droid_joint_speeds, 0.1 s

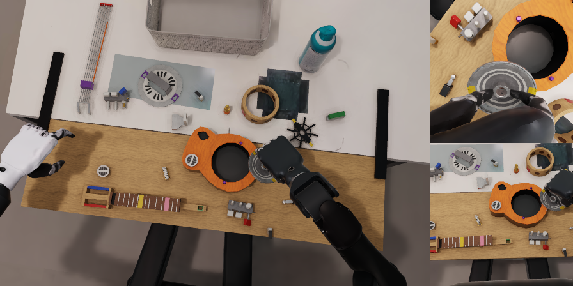R joints -48 -43 37 -8 -37 -1 51, 452 -144 92, -9 10 -99, 73 69 1, 22, tips -17 95 167, -16 142 177, -33 104 137, -39 104 115, -53 104 115. L joints -17 61 -1 -20 19 7 -38, 406 333 175, 5 -52 -85, 91 -33 26, 60, tips 41 96 150, 42 176 145, 50 116 106, 63 116 91, 86 113 82. Camera 297 -33 1038, 20 3 -98, 14 -99 0

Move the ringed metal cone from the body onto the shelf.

[0.11, -0.15, -0.01, -0.04, -0.03, -0.02, -0.10, 1.00, 0.000, 0.000, 0.000, 0.000, 0.000, 0.000, 0.000, 0.000, 0.000, 0.000, 0.000, 0.000, 0.000, 0.000, 0.000, 0.00, 0.00, 0.00, 0.00, 0.00, 0.00, 0.00, 0.00, 0.000, 0.000, 0.000, 0.000, 0.000, 0.000, 0.000, 0.000, 0.000, 0.000, 0.000, 0.000, 0.000, 0.000, 0.000]
